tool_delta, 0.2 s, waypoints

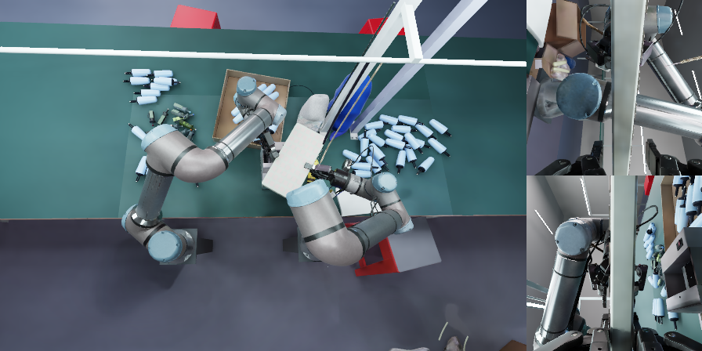R 238 1030 313, -94 0 35, 0 100 0, 22. L 107 1031 354, 46 -1 -89, 0 -100 1, 47. Camera 1297, 6 96 26, 100 -6 0

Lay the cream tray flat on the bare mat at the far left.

R500500500500500500479 L500501512501500500499
